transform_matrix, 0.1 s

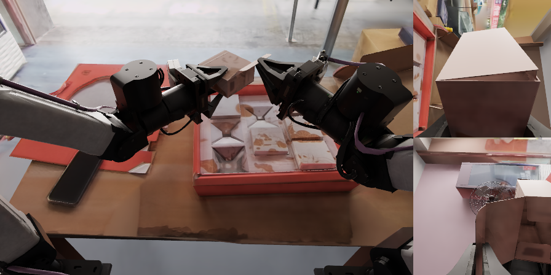R 287 -94 304, 71 68 18, 14 12 -98, 5. L 323 -19 247, 65 -76 0, 0 0 100, 42. Camera -152 -14 579, 69 4 -73, 3 -100 -3
right matrix: 0.695 0.140 0.706 0.287 -0.719 0.118 0.685 -0.094 0.012 -0.983 0.182 0.304; gripper: 0.005
left matrix: 0.762 -0.001 0.647 0.323 0.647 0.004 -0.762 -0.019 -0.002 1.000 0.004 0.247; gripper: 0.042

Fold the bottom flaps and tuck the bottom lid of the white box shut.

right matrix: 0.688 0.107 0.718 0.303 -0.726 0.121 0.677 -0.080 -0.015 -0.987 0.161 0.310; gripper: 0.004
left matrix: 0.730 0.221 0.647 0.323 0.622 0.179 -0.762 -0.019 -0.284 0.959 -0.007 0.244; gripper: 0.037
